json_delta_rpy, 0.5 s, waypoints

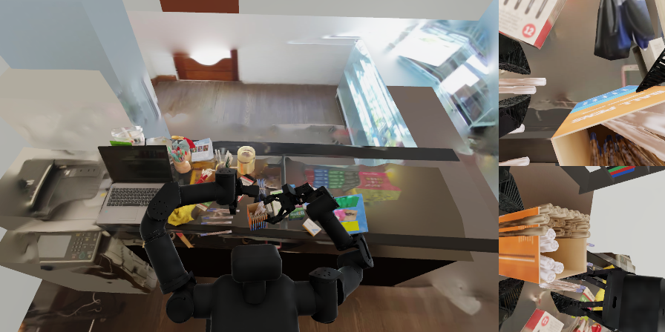R 386 -56 85, -18 83 -52, 98 20 -2, 72. L 442 71 30, -1 -7 -100, -99 11 1, 27. Camera -115 34 1206, 57 -3 -82, -3 -100 2

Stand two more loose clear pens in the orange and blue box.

{"right": {"position": {"x": -0.1, "y": 0.0, "z": 0.1}, "grip": 0.68}, "left": {"position": {"x": -1.4, "y": -0.2, "z": -18.6}, "rotation": {"roll": 0.0, "pitch": 0.2, "yaw": 0.0}}}
